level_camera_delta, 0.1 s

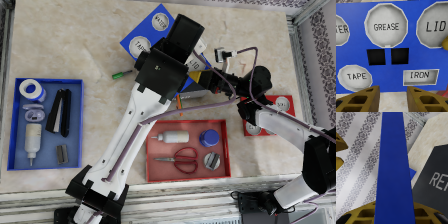R 201 666 269, -98 4 21, 15 85 51, 13. L 108 580 268, 17 85 50, 69 26 -67, 25. Camera 860, 18 96 22, 98 -19 0

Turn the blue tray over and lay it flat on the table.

R499488501505501502487 L502497513505497499499
